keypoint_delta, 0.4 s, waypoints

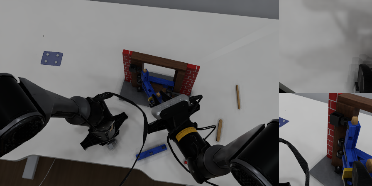R 51 729 299, -41 34 85, 90 0 44, 16. L -94 865 234, 1 100 4, 79 -3 61, 10. Camera 886, 0 92 40, 100 0 0

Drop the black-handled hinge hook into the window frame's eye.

R500500500515500507486500493 L500502499490501493506500505
